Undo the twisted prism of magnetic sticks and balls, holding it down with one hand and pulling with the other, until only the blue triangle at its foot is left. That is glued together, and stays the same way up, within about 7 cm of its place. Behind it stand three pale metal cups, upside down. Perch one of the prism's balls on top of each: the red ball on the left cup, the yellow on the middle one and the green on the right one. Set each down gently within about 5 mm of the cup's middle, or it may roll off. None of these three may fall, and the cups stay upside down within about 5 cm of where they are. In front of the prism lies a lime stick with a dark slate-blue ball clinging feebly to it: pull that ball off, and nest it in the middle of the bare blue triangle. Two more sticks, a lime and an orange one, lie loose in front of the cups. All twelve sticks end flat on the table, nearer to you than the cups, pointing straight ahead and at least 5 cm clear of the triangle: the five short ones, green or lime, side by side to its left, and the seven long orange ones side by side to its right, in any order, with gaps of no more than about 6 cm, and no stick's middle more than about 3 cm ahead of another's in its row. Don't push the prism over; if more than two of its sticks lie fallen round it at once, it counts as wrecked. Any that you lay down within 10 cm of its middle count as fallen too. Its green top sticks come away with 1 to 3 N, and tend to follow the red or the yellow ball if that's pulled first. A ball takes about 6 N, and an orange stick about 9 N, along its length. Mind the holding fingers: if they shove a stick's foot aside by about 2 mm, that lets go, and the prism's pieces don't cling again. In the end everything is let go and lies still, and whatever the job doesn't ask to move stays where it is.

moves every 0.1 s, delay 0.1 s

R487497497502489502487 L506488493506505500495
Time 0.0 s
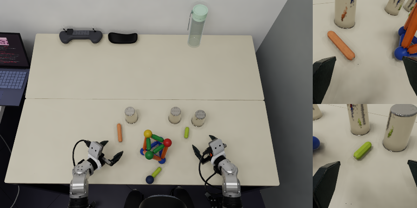C565 R540739321453539579587506548082e558724242 L452736315561542568579476444082e430721242

R474494494504478504487 L512475485512509499500
R455494494506470505460 L528460481516513502477
R442496496507467505460 L541452482516514504479
R441502492506466505460 L553456483512514511469
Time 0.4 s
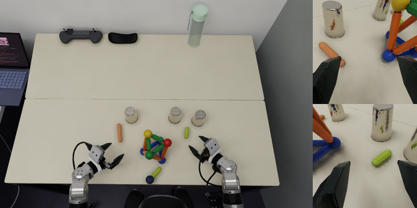C565 R530737320433532567572507569048e559724245 L458728310567534566573484434064e430721240

R447507487505466505463 L557463483509513516479
R460513483505467506475 L560475485508510523484
R469516482506467506493 L560489484506507527494
R475518485506470505500 L553505487506503531500
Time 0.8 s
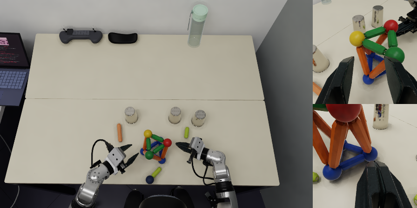C565 R513739317410522537539505592000e555725254 L477712307569536563564509424035e429718251

R478517488505472504500 L545519486504501535500
R486511493503483502500 L534527490504500534500
R495507496501492501500 L524529496503497531500
R499502498 L512525498499497519500
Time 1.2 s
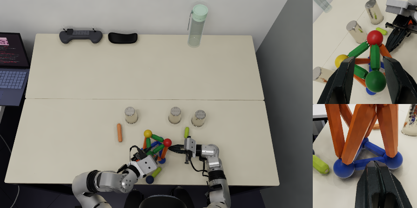C565 R506743314402517512513501599000e550725263 L492712304557546568554541427034e433707274

R498499500 L501520499496497510500
R497497501 L497511500497497503500
R497497501 L499502502
R498497501
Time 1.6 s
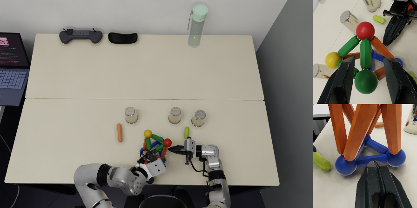C565 R506744313402517511511501599000e550725263 L495718303547555569548550428034e437699281

R499498501 L501499502
L501499502
hold
hold
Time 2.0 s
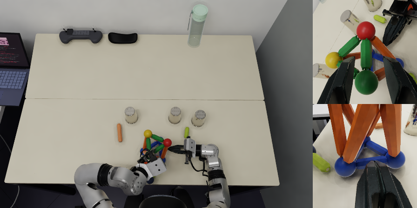C565 R506744314402517510510500599000e550724264 L495718303546555570549550428034e437699281

hold
R490502500
R480504501
R476505501
R478505502 Le496490499
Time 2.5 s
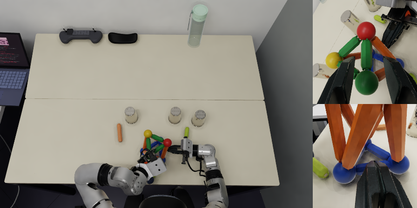C565 R503744314402516510510501599000e549725264 L495718303546555570549550429034e437699281

R486507501 L501509510e497500498
R493508501 L501519519500500501500
R499509500 L503521521
R499508500 L502515520
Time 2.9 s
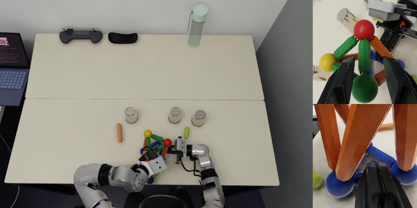C565 R497747314402516510510501599000e545726265 L496722306547556568548549427034e437700280

R500506500 L501507513
R500506500 L500504507
R501506499 L500502502500499501494
R501506499 L500501501500500500494
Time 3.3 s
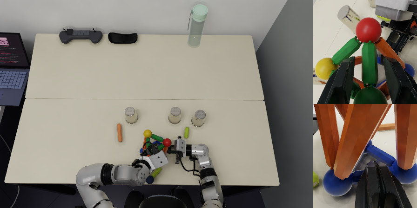C565 R497747315402515510510499600000e545726266 L497725311545556570549550428034e438703280

R501506499
R501506499
R501506499
R501506499
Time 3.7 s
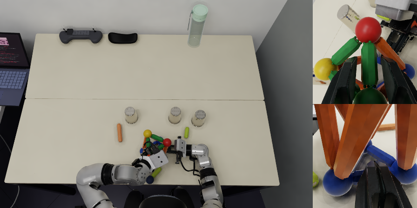C565 R497747315402515510509498600000e545726266 L497725311545556570549550428029e438703280

R501506499 L500499499500500500471
R501506499 L500499500500500500471
R501506499 L499501499500500501484
R501506499 L499501500500500501484
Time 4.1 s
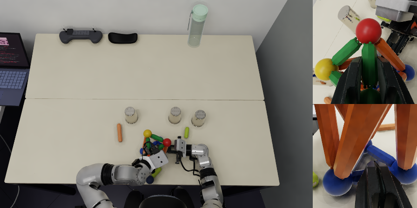C565 R497747315402515510509498600000e544726266 L497725311545555570549550429017e438703280

R501506499 L499501500500500501484
R501506499 L499497500
R501506499 L499494500
R501506499 L500483500
R502506499e505498500 L501474501
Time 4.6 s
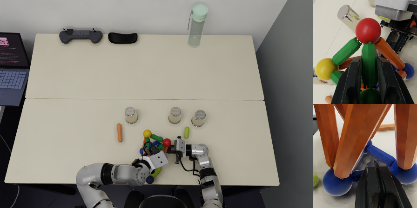C565 R497747315402515510509498600000e545726266 L497724311545556570548551428017e438702280

R501506499e505498500 L500480501
R502505499 L500492500
R501504498 L499498501
R501504498 L500498502
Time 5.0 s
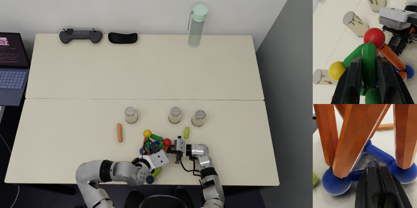C565 R497747315402515510510498599000e545725267 L497719310545556569547551428017e439698282

R501504498 L500498502
R502505498 L501498502
R502505498 L501498501
R502505498 L501498501
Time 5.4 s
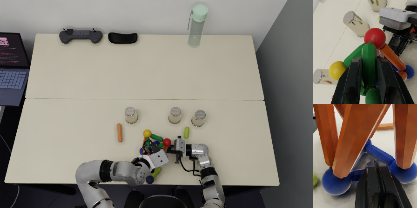C565 R497747315402516510510498599000e546725267 L497719310545556569547551428017e439698282

R502505498
R502505498
R502505498
R502505498
R502505498 L486492500499498499490
R502505498 L471484500499497499490
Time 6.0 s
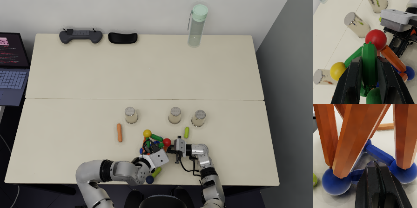C565 R497747315402516510510498599000e546725267 L496718311545556570548550428017e437698281

R502505498 L449488500496490496490
R502505498 L440498498494487494490
R502505498 L434506500495483492490
R502505498 L436505503498483491490
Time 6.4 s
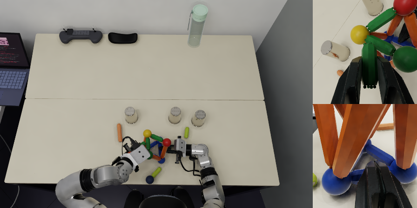C565 R497747315402516510510498599000e546725267 L477719311535562570561541432017e425694267

R502505498 L438506506500482490490
R502505498 L441503510502483490490e493488453
R502505498 L440503515505480489490e498509466
R502505498 L437506516505478490490
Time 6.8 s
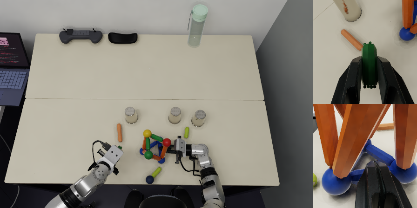C565 R497747315402516510510498599000e546725267 L457727309526568569578527443017e418689247

R502505498 L435520512502475489490
R502505498 L434532507498473489490
R502505498 L439543504497472488490
R502505498 L444550501496471486490
